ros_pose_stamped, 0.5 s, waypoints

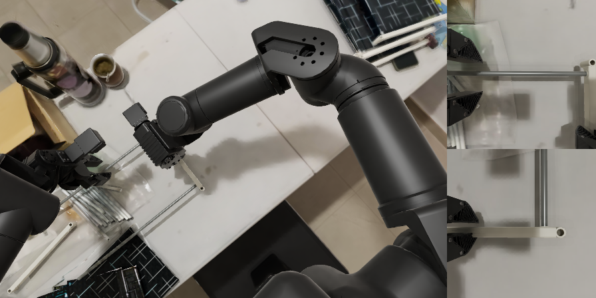R 400 -25 56, 0 1 -100, 0 -100 -1, 14. L 495 162 94, 1 -18 -98, -100 -1 0, 41. Camera 224 -62 872, 13 -10 -99, -62 -78 0
right_pose: {position: {x: 0.4004, y: -0.0250, z: 0.0564}, orientation: {x: -1.000, y: -0.002, z: 0.001, w: 0.004}}
right_gripper: {position: 0.0136}
left_pose: {position: {x: 0.4954, y: 0.1618, z: 0.0942}, orientation: {x: 0.708, y: -0.701, z: 0.064, w: 0.061}}
left_gripper: {position: 0.0405}

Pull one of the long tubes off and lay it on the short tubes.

right_pose: {position: {x: 0.4016, y: -0.0248, z: 0.0581}, orientation: {x: -1.000, y: -0.002, z: 0.001, w: 0.005}}
right_gripper: {position: 0.0000}
left_pose: {position: {x: 0.5026, y: 0.1612, z: 0.0942}, orientation: {x: 0.708, y: -0.701, z: 0.065, w: 0.060}}
left_gripper: {position: 0.0396}
